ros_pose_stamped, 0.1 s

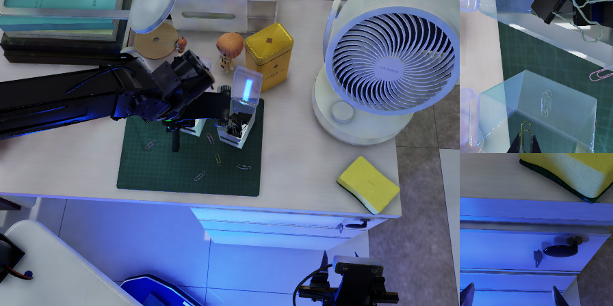R 367 -227 -13, 74 45 -50, 51 -86 -2, 53. L 434 175 63, 40 14 -91, -79 -45 -42, 6. Camera 219 -117 735, 26 23 -94, 57 -82 -5
right_pose: {position: {x: 0.3668, y: -0.2267, z: -0.0128}, orientation: {x: -0.835, y: -0.226, z: -0.482, w: 0.140}}
right_gripper: {position: 0.0527}
left_pose: {position: {x: 0.4340, y: 0.1752, z: 0.0628}, orientation: {x: -0.841, y: 0.497, z: -0.140, w: 0.165}}
left_gripper: {position: 0.0064}

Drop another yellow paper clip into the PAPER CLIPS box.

right_pose: {position: {x: 0.3670, y: -0.2267, z: -0.0127}, orientation: {x: -0.835, y: -0.226, z: -0.483, w: 0.140}}
right_gripper: {position: 0.0531}
left_pose: {position: {x: 0.4353, y: 0.1746, z: 0.0651}, orientation: {x: -0.840, y: 0.497, z: -0.144, w: 0.164}}
left_gripper: {position: 0.0000}
